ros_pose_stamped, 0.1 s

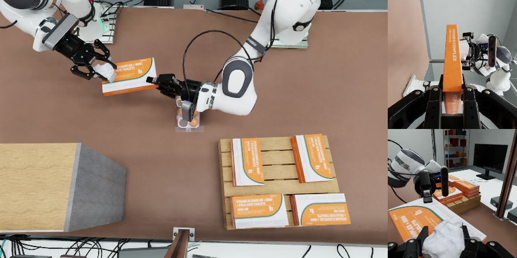R 461 -252 366, 46 82 -33, 87 -49 -1, 52. L 475 -118 334, -23 -97 0, 0 0 100, 25. Camera 876 35 1040, -32 0 -95, -2 100 0
right_pose: {position: {x: 0.4610, y: -0.2517, z: 0.3658}, orientation: {x: -0.705, y: -0.413, z: -0.496, w: 0.295}}
right_gripper: {position: 0.0524}
left_pose: {position: {x: 0.4753, y: -0.1179, z: 0.3343}, orientation: {x: 0.702, y: -0.080, z: -0.080, w: 0.703}}
left_gripper: {position: 0.0255}

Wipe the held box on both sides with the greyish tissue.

right_pose: {position: {x: 0.4632, y: -0.2510, z: 0.3621}, orientation: {x: -0.707, y: -0.411, z: -0.494, w: 0.295}}
right_gripper: {position: 0.0120}
left_pose: {position: {x: 0.4749, y: -0.1150, z: 0.3383}, orientation: {x: 0.700, y: -0.079, z: -0.080, w: 0.706}}
left_gripper: {position: 0.0000}
